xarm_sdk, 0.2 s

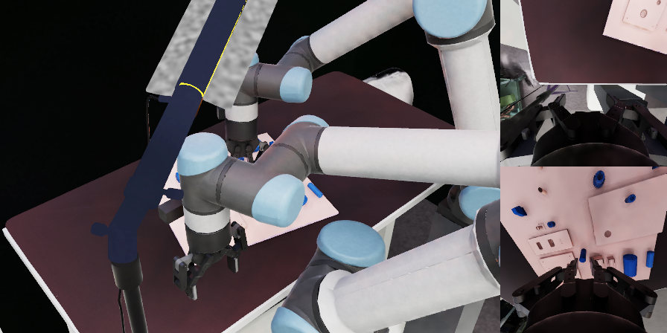R 416 149 78, -15 13 -98, -49 -87 -4, 27. L 149 442 151, -1 -1 -100, 0 -100 1, 85. Camera -401 825 925, 60 -52 -61, -66 -76 -1
right.set_servo_cartesian([415.8, 148.9, 77.7, -177.4, 11.0, -28.6])
right.set_gripper_position(273)
left.set_servo_cartesian([149.2, 441.6, 150.5, 179.3, 0.5, 0.3])
left.set_gripper_position(849)

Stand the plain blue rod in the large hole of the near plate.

right.set_servo_cartesian([417.0, 154.2, 85.6, -180.1, 0.1, -15.1])
right.set_gripper_position(276)
left.set_servo_cartesian([149.0, 441.5, 150.4, 179.3, 0.5, 0.3])
